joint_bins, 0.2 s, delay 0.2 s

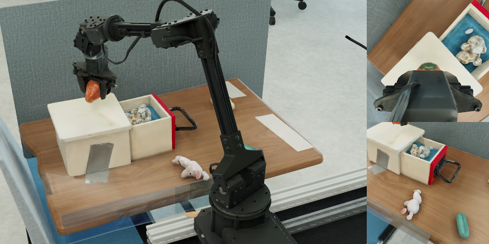R joints 24 23 -7 -9 60 71, 387 156 148, 23 -2 -97, -66 -73 -14, 39. Camera -651 341 725, 79 -29 -53, -34 -94 1

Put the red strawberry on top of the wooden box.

131 129 132 126 123 133 147
